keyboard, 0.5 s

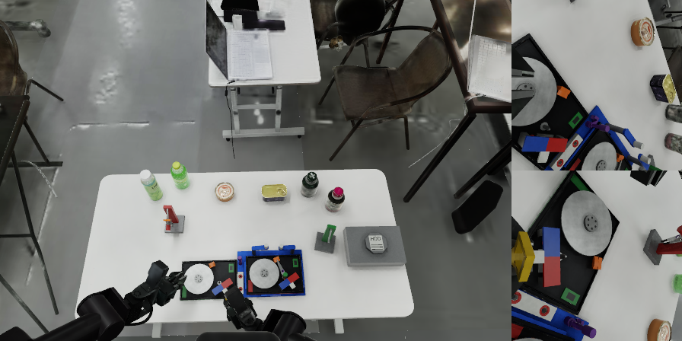R -91 1362 274, -41 68 61, 83 0 56, 16. L -256 1306 328, 50 67 55, 77 -6 -63, 13. Camera 1437, 0 87 49, 100 0 0

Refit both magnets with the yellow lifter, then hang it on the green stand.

R> x16 L> d34 f22 w24 k5 e19 j7 x1
